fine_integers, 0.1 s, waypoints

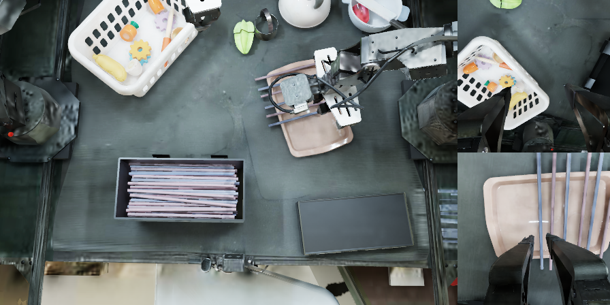R 6 -173 94, -3 18 -98, 96 27 2, 12. L 116 65 280, 1 0 -100, -96 -27 -1, 61. Camera -250 -8 838, 21 3 -98, 1 -100 -3
643,-17313,9431,-18091,-23907,-1936,1225,11572,6454,28018,-24967,18972,-58,6136

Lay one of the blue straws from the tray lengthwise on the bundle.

1380,-18476,7092,-18512,-23863,-1376,1169,11620,6411,28025,-24983,18965,-47,6134
